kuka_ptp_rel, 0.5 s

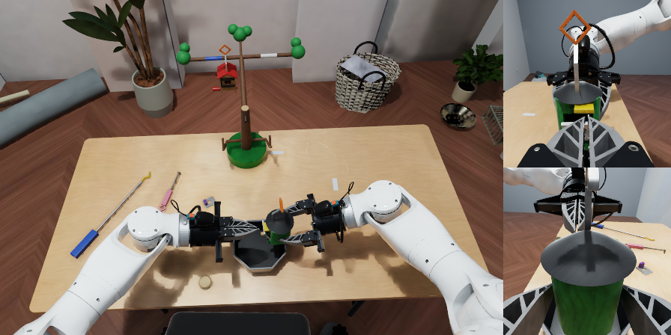R joints -46 -43 26 -72 44 -12 68, 406 -76 134, -8 94 -34, 100 9 -1, 56. L joints 71 -51 -53 -89 -34 -3 -56, 388 -13 158, 9 -98 -15, -100 -9 -1, 0. Camera 5 -15 974, 57 1 -82, 1 -100 -1

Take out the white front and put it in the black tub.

R: GRIP(15.5)
L: PTP_REL {A1 -1.10, A2 -0.60, A3 0.96, A4 3.70, A5 1.66, A6 -0.82, A7 -1.04}
L: GRIP(27.8)
